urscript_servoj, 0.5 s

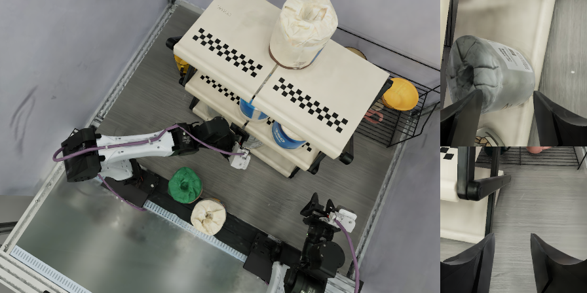R joints 0 17 34 -32 -1 -2, 214 -298 235, 97 4 -25, 4 -100 2, 39. L joints -46 84 53 -3 15 48, 281 -12 153, 36 -75 -55, -86 -5 -50, 56. Camera 70 -35 988, 19 10 -98, 47 -88 0
servoj([-0.0020, 0.2980, 0.5960, -0.5655, -0.0248, -0.0286]) # right
rq_move(160) # right
servoj([-0.8046, 1.4732, 0.9292, -0.0579, 0.2622, 0.8312]) # left
rq_move(117) # left

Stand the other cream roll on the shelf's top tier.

servoj([0.1565, 0.3989, 0.6475, -0.8476, -0.3304, -0.5016]) # right
rq_move(33) # right
servoj([-1.0118, 1.1376, 0.9804, -0.6290, -0.0475, 0.5955]) # left
rq_move(214) # left
